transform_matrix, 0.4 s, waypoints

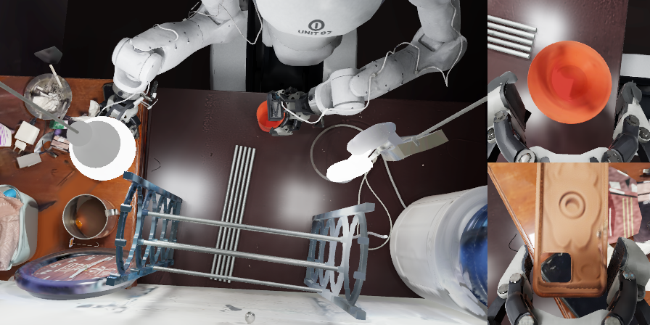R 328 -497 67, 61 -37 -70, -45 -89 7, 87. L 243 -67 29, 8 -70 -70, -99 -13 1, 102. Camera 584 -132 1333, -15 -1 -99, -5 100 0
right matrix: 0.649 -0.451 0.612 0.328 -0.273 -0.889 -0.367 -0.497 0.710 0.071 -0.701 0.067; gripper: 0.087
left matrix: 0.099 -0.992 0.083 0.243 -0.698 -0.129 -0.704 -0.067 0.709 0.012 -0.705 0.029; gripper: 0.102

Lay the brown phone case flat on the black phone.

right matrix: 0.708 -0.068 0.703 0.260 0.016 -0.994 -0.113 -0.500 0.706 0.091 -0.702 0.066; gripper: 0.059
left matrix: 0.087 -0.989 0.119 0.234 -0.577 -0.147 -0.803 0.013 0.812 0.001 -0.583 0.075; gripper: 0.103
